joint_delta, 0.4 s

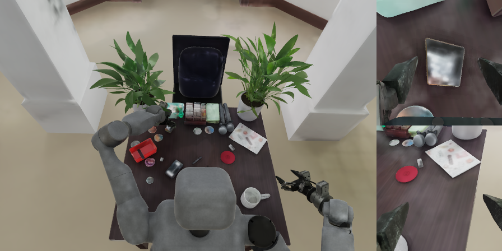R joints -137 52 111 123 56 -30 -49, 301 -437 207, 75 34 -57, 41 -91 -1, 88. L joints -49 -66 112 -71 -133 30 -4, 677 167 43, 38 -20 -90, -35 -94 6, 71. Camera -154 47 1286, 56 0 -83, 3 -100 2

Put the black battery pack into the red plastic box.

L507487524509491481511501
